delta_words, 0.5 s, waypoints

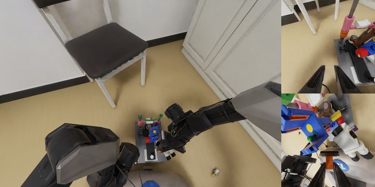R 85 522 23, -50 79 -36, 86 40 -33, 15. L -75 612 29, -1 88 48, 100 3 -2, 22. Camera 823, 0 86 51, 100 0 0

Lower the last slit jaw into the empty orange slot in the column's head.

R right 0 tipaway 0 close 15 L left 109 down 52 away 24 tipnear 8 cw 28 tipleft 11 open 1
